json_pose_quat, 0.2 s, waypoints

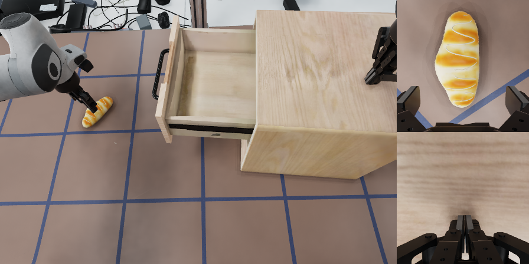R 478 -397 351, 1 0 -100, -100 3 -1, 1. L 616 350 87, -4 -2 -100, -60 -80 4, 85. Camera 165 -47 791, 42 3 -91, -3 -100 -5
{"right": {"position": [0.478, -0.397, 0.351], "rotation": [0.001, -0.698, 0.716, -0.003], "gripper": 0.001}, "left": {"position": [0.616, 0.350, 0.087], "rotation": [0.015, 0.948, -0.319, -0.015], "gripper": 0.085}}

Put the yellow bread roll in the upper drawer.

{"right": {"position": [0.476, -0.398, 0.342], "rotation": [0.003, -0.698, 0.716, -0.001], "gripper": 0.000}, "left": {"position": [0.626, 0.346, 0.081], "rotation": [0.002, 0.949, -0.314, -0.003]}}
